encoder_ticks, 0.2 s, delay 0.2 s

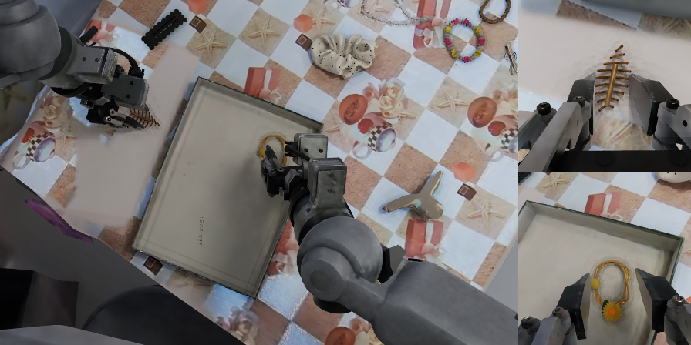R joints -37 42 -42 118 79 -17 48, 385 -36 66, 55 34 -76, 34 -93 -16, 41. L joints 10 -35 54 -91 -15 19 48, 397 197 15, 1 -38 -93, -100 -2 0, 29. Camera 145 -57 1107, 19 4 -98, 23 -97 0
1625,2530,1571,3386,2947,1850,2595,41,2164,1653,2659,1013,1873,2267,2588,29

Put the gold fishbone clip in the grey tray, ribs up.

1616,2499,1586,3388,2971,1880,2533,68,2154,1668,2653,991,1869,2278,2601,18
